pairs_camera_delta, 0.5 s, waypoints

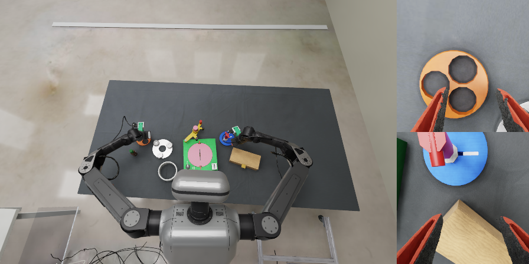R 252 71 1171, -4 23 97, 93 -34 12, 59. L -366 27 1245, -3 2 100, 100 -8 3, 50. Camera 1225, 0 -37 -93

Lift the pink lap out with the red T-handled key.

R: position x=-56 y=-57 z=+5 rotation rx=+0.8 ry=-3.1 rz=-5.1 grip=+1 | L: rotation rx=+0.0 ry=+0.0 rz=+0.1
